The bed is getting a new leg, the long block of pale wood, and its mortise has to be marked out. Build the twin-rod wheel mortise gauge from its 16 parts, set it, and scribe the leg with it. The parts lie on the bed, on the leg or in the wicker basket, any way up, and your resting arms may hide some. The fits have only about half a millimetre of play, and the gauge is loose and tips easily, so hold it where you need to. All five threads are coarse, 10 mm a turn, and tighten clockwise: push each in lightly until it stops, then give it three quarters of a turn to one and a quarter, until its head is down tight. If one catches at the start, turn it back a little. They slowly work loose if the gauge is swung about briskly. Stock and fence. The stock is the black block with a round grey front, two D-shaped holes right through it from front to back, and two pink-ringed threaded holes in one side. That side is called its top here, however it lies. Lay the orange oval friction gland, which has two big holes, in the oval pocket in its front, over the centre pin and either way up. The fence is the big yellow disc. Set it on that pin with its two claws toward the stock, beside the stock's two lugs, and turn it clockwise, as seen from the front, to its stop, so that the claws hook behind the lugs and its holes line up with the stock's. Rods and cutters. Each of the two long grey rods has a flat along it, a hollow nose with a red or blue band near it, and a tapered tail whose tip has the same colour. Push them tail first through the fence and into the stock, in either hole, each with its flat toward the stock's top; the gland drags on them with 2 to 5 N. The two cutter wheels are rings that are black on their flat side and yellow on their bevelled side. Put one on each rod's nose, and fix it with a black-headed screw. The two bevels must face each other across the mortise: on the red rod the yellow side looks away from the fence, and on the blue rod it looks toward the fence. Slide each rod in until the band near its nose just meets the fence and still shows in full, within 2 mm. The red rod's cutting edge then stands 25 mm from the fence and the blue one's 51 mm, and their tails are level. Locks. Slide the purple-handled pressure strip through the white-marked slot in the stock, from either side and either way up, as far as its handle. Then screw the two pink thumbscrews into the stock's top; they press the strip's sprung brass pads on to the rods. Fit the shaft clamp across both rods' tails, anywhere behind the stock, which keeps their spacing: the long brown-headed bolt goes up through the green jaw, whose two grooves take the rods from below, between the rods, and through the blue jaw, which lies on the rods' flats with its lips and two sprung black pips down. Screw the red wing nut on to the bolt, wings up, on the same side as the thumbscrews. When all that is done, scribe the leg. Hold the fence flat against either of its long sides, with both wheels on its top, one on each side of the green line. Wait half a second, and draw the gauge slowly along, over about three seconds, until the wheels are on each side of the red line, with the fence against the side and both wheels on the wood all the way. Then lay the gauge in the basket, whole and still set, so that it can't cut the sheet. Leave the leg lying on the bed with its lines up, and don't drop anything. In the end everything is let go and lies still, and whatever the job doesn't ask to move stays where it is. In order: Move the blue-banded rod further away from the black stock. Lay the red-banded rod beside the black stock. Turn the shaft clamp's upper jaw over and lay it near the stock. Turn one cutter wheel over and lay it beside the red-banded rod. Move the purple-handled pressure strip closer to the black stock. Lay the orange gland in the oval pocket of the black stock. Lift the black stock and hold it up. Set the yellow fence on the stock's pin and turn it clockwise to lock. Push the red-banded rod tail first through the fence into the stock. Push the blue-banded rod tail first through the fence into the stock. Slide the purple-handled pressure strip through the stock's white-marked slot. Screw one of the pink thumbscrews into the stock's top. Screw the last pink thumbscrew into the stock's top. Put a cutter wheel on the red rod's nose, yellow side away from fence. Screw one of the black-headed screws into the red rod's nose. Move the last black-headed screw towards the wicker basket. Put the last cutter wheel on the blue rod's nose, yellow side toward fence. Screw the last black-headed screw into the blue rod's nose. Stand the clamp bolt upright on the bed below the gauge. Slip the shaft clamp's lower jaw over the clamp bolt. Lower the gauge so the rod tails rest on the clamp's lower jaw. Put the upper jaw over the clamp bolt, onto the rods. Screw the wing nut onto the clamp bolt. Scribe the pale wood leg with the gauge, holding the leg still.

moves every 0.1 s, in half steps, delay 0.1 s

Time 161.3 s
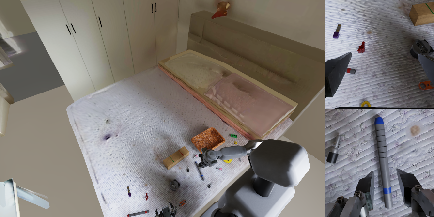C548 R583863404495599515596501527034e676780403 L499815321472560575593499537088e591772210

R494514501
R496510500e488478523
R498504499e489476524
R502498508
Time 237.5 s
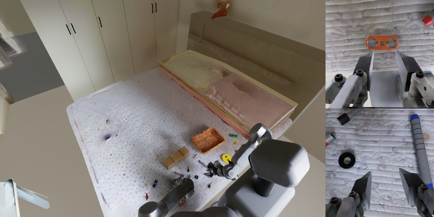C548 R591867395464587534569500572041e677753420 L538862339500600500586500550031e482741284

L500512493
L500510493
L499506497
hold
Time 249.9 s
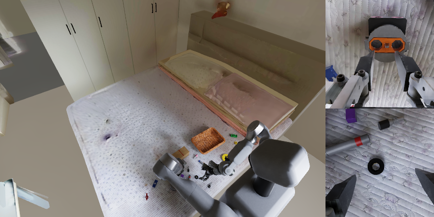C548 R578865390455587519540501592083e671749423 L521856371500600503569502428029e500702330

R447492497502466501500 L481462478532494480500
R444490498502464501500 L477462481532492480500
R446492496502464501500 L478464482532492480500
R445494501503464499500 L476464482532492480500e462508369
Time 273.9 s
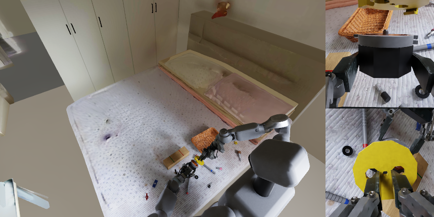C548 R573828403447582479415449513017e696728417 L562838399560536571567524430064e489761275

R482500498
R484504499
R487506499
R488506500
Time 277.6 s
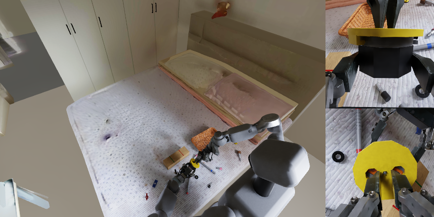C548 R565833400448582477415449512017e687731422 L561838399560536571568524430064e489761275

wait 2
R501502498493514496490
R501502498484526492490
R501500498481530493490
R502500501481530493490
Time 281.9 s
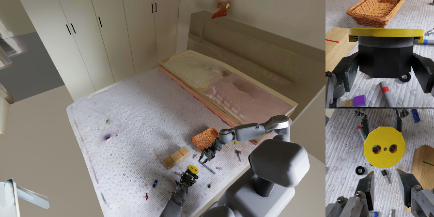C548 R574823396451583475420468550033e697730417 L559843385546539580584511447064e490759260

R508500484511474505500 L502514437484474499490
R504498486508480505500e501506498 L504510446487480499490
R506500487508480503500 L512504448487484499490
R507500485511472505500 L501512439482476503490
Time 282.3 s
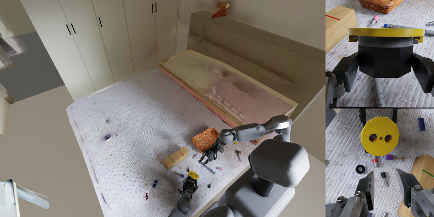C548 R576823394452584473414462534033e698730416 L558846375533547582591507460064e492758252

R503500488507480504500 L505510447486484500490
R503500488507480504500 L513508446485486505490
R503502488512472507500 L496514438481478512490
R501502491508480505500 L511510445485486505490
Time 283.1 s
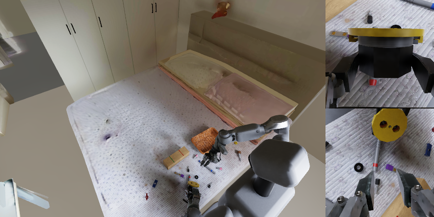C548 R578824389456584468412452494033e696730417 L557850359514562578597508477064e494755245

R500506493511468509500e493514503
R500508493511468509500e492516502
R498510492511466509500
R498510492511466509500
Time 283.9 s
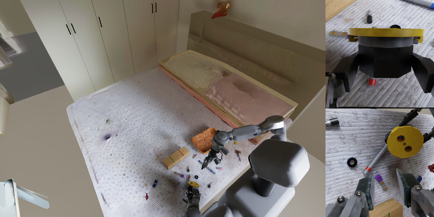C548 R578828386462584462436446445033e692733419 L557850359514562577597507477064e494756244

R495514497510466511500
R493512496509468513500
R494514498509468513500e464462520
R497516501510466511500e455452523
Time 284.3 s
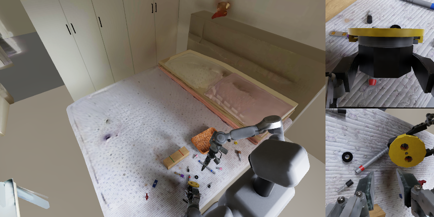C548 R577831385464583458458445427033e689734420 L557850359514562577597507477064e494756244

R497516508510466511500
R493516507510468511500
R492518505509468513500
R491516504508468514500e458478514
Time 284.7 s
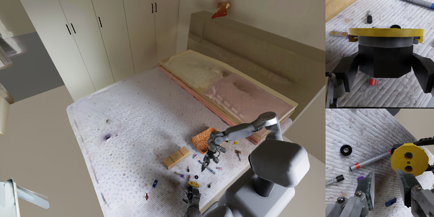C548 R576834385468583455484449416033e681728424 L557850359514562577597508477064e494756244

R491518506506468513500e453470515
R495520511510466511500
R490520512510468514500
R487520509508468514500
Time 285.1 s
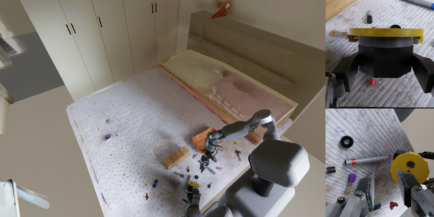C548 R575838386471583452511453412033e673725426 L557850359514562577597508477064e494756244

R487522509506468516500e447480509
R488522511506468516500e445480508
R492524516509466513500
R488524516508468514500
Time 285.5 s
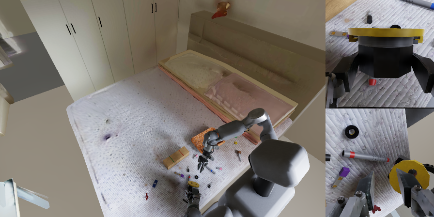C548 R573842387473582449537460416033e664723428 L557850359514562577597508477064e494756244

R484524514506468516500
R487528513505468515500
R486528515505468515500
R486530515505468515500
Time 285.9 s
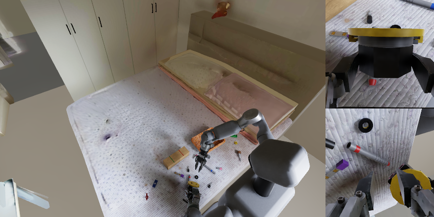C548 R570846389476581447561470427033e656725428 L557850359514562577597508477064e494756244

R486530515504468517500
R485530516504468517500
R483532520504468517500
R480534520505468518500
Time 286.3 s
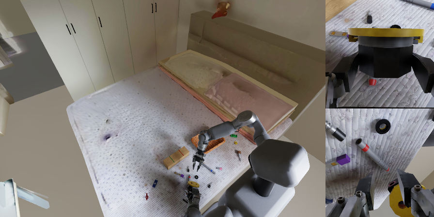C548 R567851392479580444579480442033e649728428 L557850359514562577597508477064e494756244

R479536522505468518500
R476534523503468518500
R476534523502472515500
R478532519501480513500
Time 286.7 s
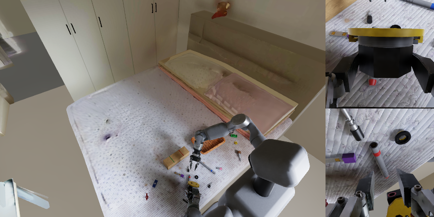C548 R563858397483579441594494465033e640735426 L557850359514562577597508477064e494756244

R483526513501484510500e481540488
R489518510500488507500e494532491
R487514499
R492514495
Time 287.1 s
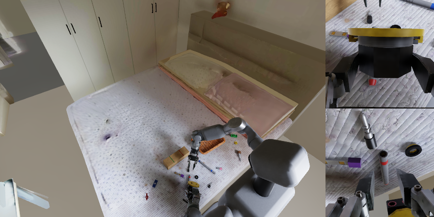C548 R560863399485579440597500475033e635742424 L557850359514562577597508477064e494756244

R494512491
R494510494
R494510494e507518497
R495510492e509520496
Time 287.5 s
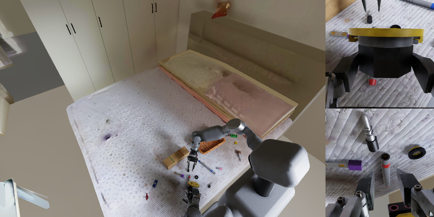C548 R560866398485579440597500476033e634744424 L557850359514562577597508477064e494756244

R494508491
R497506498
hold
hold
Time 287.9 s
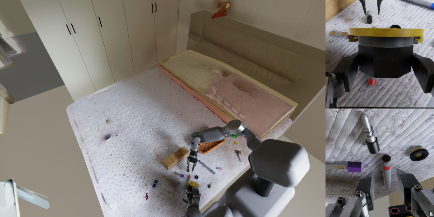C548 R559867397484578440597501476033e635747423 L557850359514562577597508477064e494756244

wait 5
R500514488
R499528478
R503522481
R504520486
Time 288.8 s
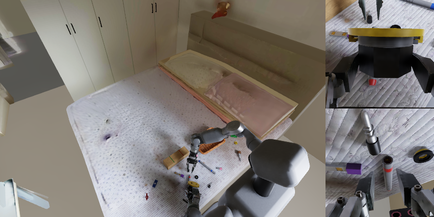C548 R558870395484578440597501476033e634748422 L557850359514562577597508477064e494756244

R500520488
R502522485e503522492
R503518488e506522494
R499512490
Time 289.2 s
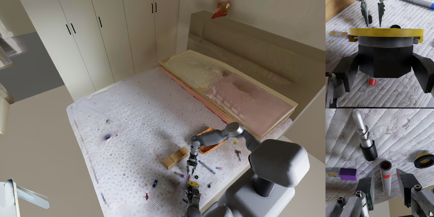C548 R559874392485578440597501476033e633751421 L557850359514562577597508477064e494756244

R500512493
R499512494
R498512492
R500510493
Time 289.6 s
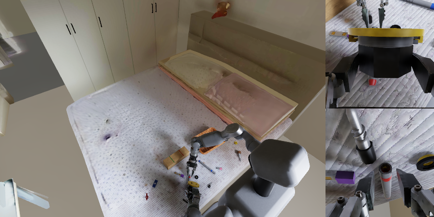C548 R558876390484578440597501476033e634753420 L557850359514562577597508477064e494756244

R500506496498502499466
R501504498498502499466
R500502500500500500477
R500500500501500498483
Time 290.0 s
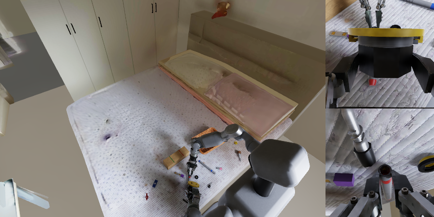C548 R558877390484578439597500475017e633754420 L557850359514562577597508477064e494756244

R500500500501500498483
R500500500500500500483
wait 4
R502482501
R502464501
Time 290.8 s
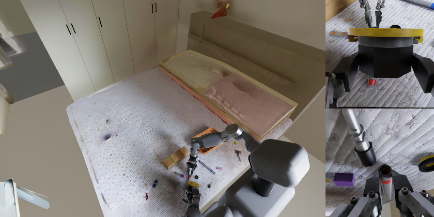C548 R558877389484578439597500475017e633754420 L557850359514562577597508477064e494756244

R503448507
R505442510
R526440526503502502490 L491474504490504508490
R548438540508506503490 L481450507480508513490
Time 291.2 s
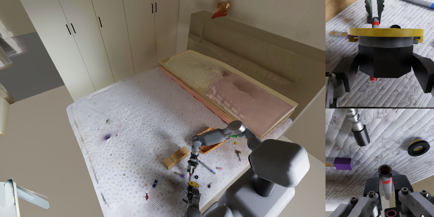C548 R561868390484578440597500475017e639747423 L557850358514564576597508476064e494755244

R555444544509506501490 L482442522485508512490
R550448537508506503490 L487460520486508510490
R544454532508506503490 L488480511484508511490
R544452532511508502490 L488490516486508510490
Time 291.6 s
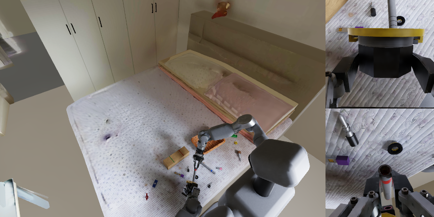C548 R571858399481581445596503471017e653737427 L553843359511576564594513469064e492752246

R541448533512508503490 L486506515485508509490
R537448528510508504490e558442499 L485512512486508510490
R527444522517512503490e565436494 L479534515484508514490
R521442516523516505490 L479552510480508513490
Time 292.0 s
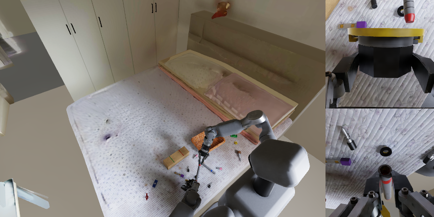C548 R579849405477586454593507465017e666727427 L550845361508583555591516461064e490753253

R509452501513510506490 L486540508486506508490e473480580
R491472485511508505490 L485516505496504507490
R477484481514510504490e496470500 L492504502
R476484471511508505490e487466501 Le491482522
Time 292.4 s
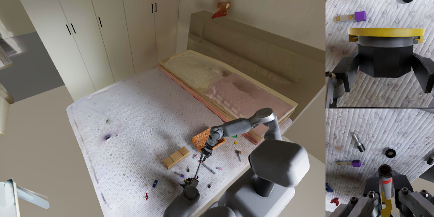C548 R579842406470590467589514458017e675720426 L548851362506588548589517457064e486752264

R487490483509504501490 Le487476527
R490494482
R488498485
R488500485e475484503 Le490476527
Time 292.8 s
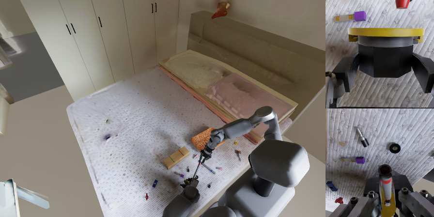C548 R576840402468591473588517456017e673716426 L548851362506588548588518457064e485750267

R490500486e473482505 Le486468534
R495500490 L496502500
R492500490
R490500489
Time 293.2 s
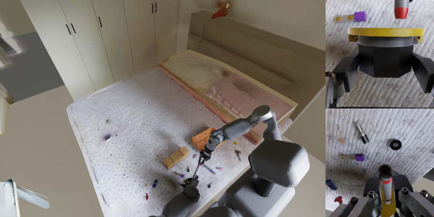C548 R575841400468591473588518456017e669714427 L548851362506588548588518457064e484747270

R492500490e480486502 Le489468536
R495500492e483486501 Le489470533
L496500500
hold
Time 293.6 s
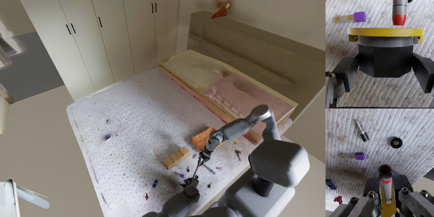C548 R574841399468591473588517456017e667713427 L548851362506588548588518456064e483744273

R498496499
R498496499
hold
hold
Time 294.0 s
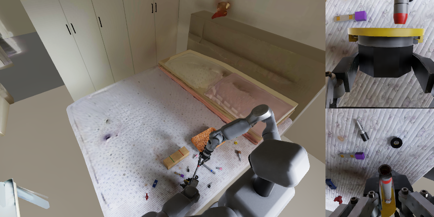C548 R574841399468591473588518456017e667713427 L548851362506588548588518457064e483743274

hold
hold
hold
R498496499498498499490
R497492498
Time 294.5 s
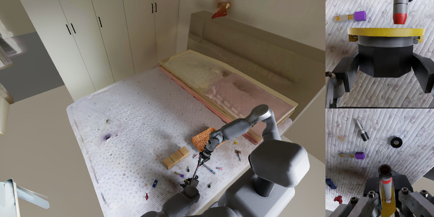C548 R574841398468591472588517456017e667712427 L548851362506588548588518457064e483743274

R494496501
R494498501
R497502498e483488501
R494502494e480488502
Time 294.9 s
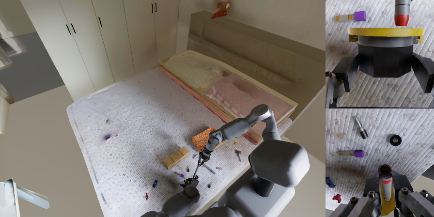C548 R573840398469591471588517456017e666712427 L548851362506588548588518457064e483743274

R497504493
R495504492
R495504490
R495506485
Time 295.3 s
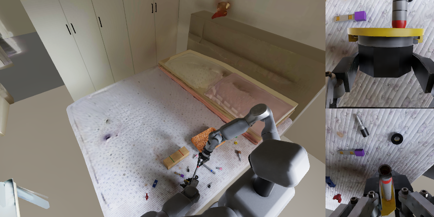C548 R572840397469591472588517457017e663711427 L548851362506588548588518457064e483743274

R496504488
R495504490
R493506489e480496502
R495504490e481494500
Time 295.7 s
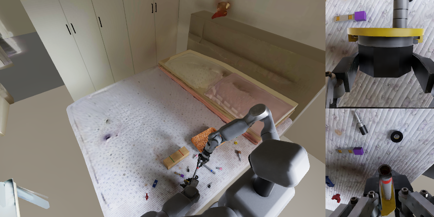C548 R571841394469591472588517456017e662711427 L548851362506588548588518457064e483743274

R496502491
R492504490
R494504491
R493504489
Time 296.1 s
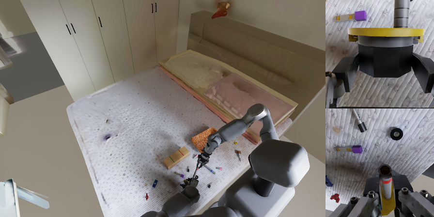C548 R570842393469591472589517457017e659710427 L548851362506588548588518457064e483743274

R491504487
R493502489
R493504489
R492504486
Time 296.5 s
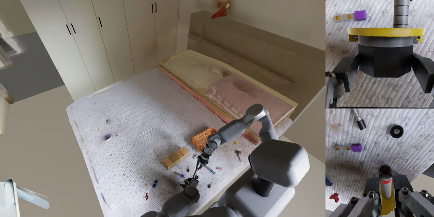C548 R569842391469591472588517457017e657711428 L548851362506588548588518457064e483743274

R493504489
R494502494
R498500496
hold
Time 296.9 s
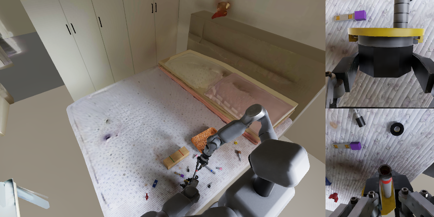C548 R569843390469591472589517457017e656712428 L548851362506588548588518457064e483743274

hold
R489506484
R481510467
R476512459
R476512459
R476512459
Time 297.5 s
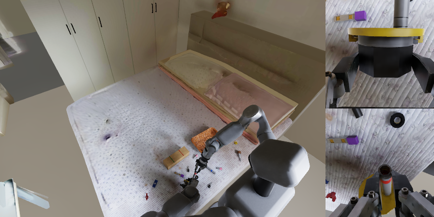C548 R565845384469591472588517456017e652714428 L548851362506588548588518457064e483743274

R475512461
R478512464
R480510468
R483508475
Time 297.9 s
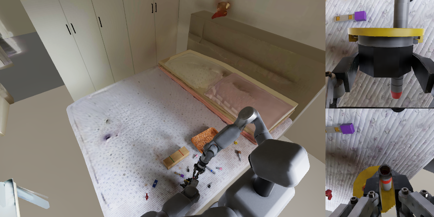C548 R561848376469591472588516456017e645717428 L548851362506588548588518457064e483743274

R490504486
R492502490
R490504489
R490504486
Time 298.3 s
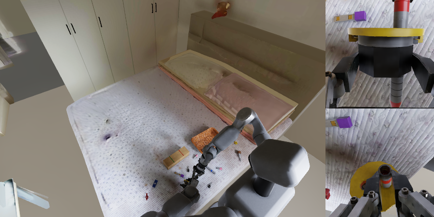C548 R560849373469591472588516456017e643719428 L548851362506588548588518457064e483743274

R490504486
R490504489
R490504489
R493502493
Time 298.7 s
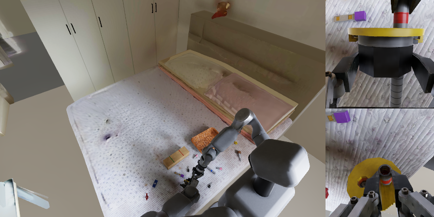C548 R558849370469591472589517457017e640720427 L548851362506588548588518457064e483743274

R495500497
hold
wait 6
R499500502498500499514
R499500502498500499512
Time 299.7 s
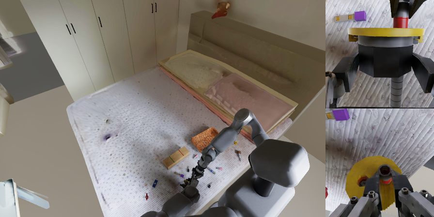C548 R558850369469591471589516457018e640721427 L548851362506588548588518457064e483743274

R499500502500500500509
R504502500
R506502499
R506502499
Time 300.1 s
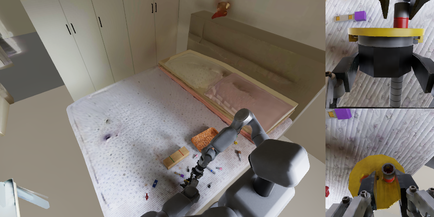C548 R557849370469591471588517456027e640721427 L548851362506588548588518457064e483743274

R504502500
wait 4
R507482507
R513462513
R517452518
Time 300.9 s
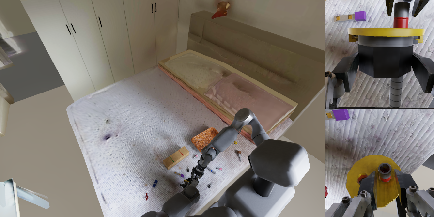C548 R559847370470591471589516457027e641719427 L548851362506588548588518457064e483743274

R519454519
R526476519498518503506
R531496518496534507506
R546512510492538505505
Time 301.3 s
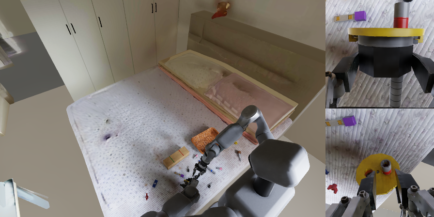C548 R562841375465590474584518449030e651715428 L548851362506588548588518457064e483743274

R549518505493538503500
R550520508493538503500
R549520505492538505500
R548522509492538505500
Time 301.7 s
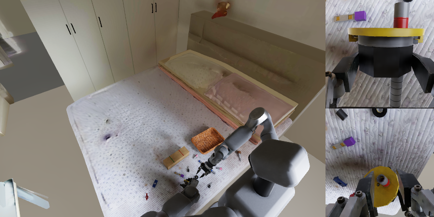C548 R570843378455588482566519427033e667721427 L548851362506588548588518457064e483743274

R551522506492538505500
R550520508492540505500
R549520505492538505500
R548520507492538505500
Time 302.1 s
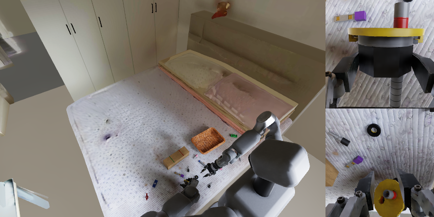C548 R579847382448585493542518411033e682728424 L548851362506588548588518457064e483743274

R548522507492538505500e563534471
R548522507492538505500e559532471
R547520508492540505500
R547520508492540505500
